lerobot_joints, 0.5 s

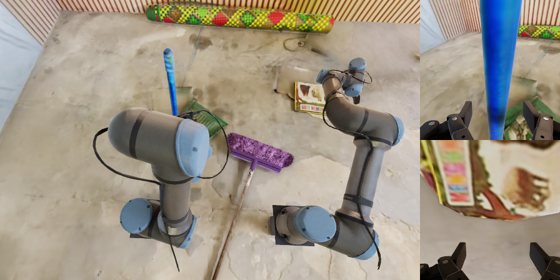R joints -108 -165 -40 -59 61 -105, 768 -828 83, -4 -47 -88, 100 -8 -1, 88. L joints -104 -114 -147 42 130 -22, 451 234 316, 75 46 -47, 48 -87 -9, 73. Camera -43 51 1183, 40 2 -92, 4 -100 0
{"right_j1.pos": -107.8, "right_j2.pos": -165.3, "right_j3.pos": -40.1, "right_j4.pos": -58.5, "right_j5.pos": 61.3, "right_j6.pos": -104.9, "right_grip.pos": 100, "left_j1.pos": -104.1, "left_j2.pos": -113.6, "left_j3.pos": -147.4, "left_j4.pos": 41.6, "left_j5.pos": 129.5, "left_j6.pos": -21.7, "left_grip.pos": 83}

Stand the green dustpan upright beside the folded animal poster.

{"right_j1.pos": -107.8, "right_j2.pos": -165.3, "right_j3.pos": -40.1, "right_j4.pos": -58.5, "right_j5.pos": 61.3, "right_j6.pos": -104.9, "right_grip.pos": 100, "left_j1.pos": -103.3, "left_j2.pos": -113.9, "left_j3.pos": -146.9, "left_j4.pos": 41.8, "left_j5.pos": 128.9, "left_j6.pos": -21.0, "left_grip.pos": 83}
